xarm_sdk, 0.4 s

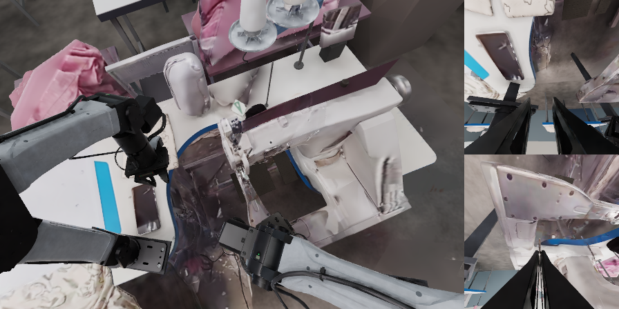R 109 -80 127, 27 -24 -93, 77 64 6, 6. L 194 266 148, -35 -13 -93, 39 -92 -1, 34. Camera 92 13 712, 33 11 -94, 13 -99 -7
right.set_servo_cartesian([109.3, -80.5, 126.9, 176.5, 20.8, 128.5])
right.set_gripper_position(51)
left.set_servo_cartesian([193.6, 266.3, 148.0, -179.1, 22.2, 23.2])
left.set_gripper_position(294)

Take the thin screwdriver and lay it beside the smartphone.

right.set_servo_cartesian([40.3, 22.5, 140.8, 180.9, 19.9, 175.7])
right.set_gripper_position(0)
left.set_servo_cartesian([122.8, 157.0, 179.9, -178.6, 22.8, 26.9])
left.set_gripper_position(288)
